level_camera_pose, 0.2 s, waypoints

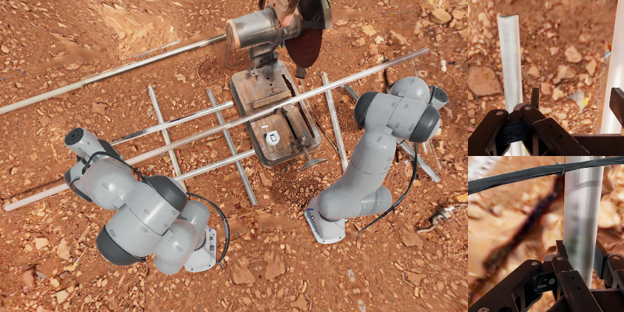R 787 1219 515, -1 100 -1, -81 -1 -59, 28. L -491 1114 278, 7 99 -8, -35 10 93, 68. Camera 1264, 0 96 30, 100 0 0
R697805379499600499419499441028 L377779319507599492465510593068

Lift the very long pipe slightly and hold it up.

R695800372500600500424500435000 L368779319507600493465509593068
